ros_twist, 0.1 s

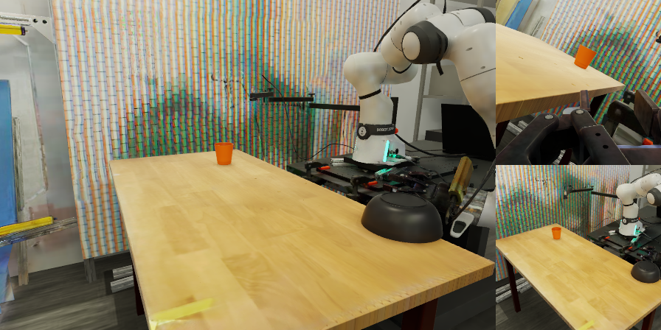R 209 262 52, 46 -88 13, -82 -36 44, 43. Camera 951 869 319, -43 -87 -24, -90 44 0

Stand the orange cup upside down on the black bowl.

twist: {linear: {x: 0.086, y: -0.236, z: 0.052}, angular: {x: 0.49, y: -0.12, z: -0.25}}
gripper: {position: 0.058}
